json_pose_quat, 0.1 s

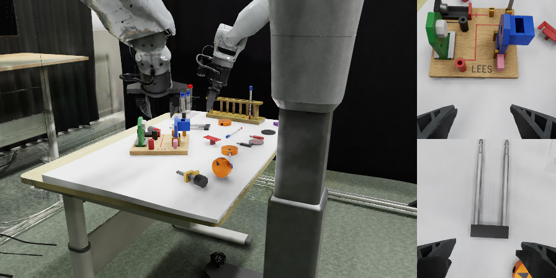R 393 -404 84, 27 10 -96, 32 -95 0, 61. L 371 -36 144, 22 -44 -87, -89 -46 1, 49. Camera -139 736 389, 41 -85 -32, -90 -43 0
{"right": {"position": [0.393, -0.404, 0.084], "rotation": [0.026, -0.976, -0.162, -0.143], "gripper": 0.061}, "left": {"position": [0.371, -0.036, 0.144], "rotation": [0.136, 0.826, -0.503, 0.214], "gripper": 0.049}}

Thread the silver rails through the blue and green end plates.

{"right": {"position": [0.384, -0.411, 0.081], "rotation": [0.019, -0.980, -0.148, -0.130], "gripper": 0.062}, "left": {"rotation": [0.136, 0.827, -0.502, 0.214], "gripper": 0.050}}
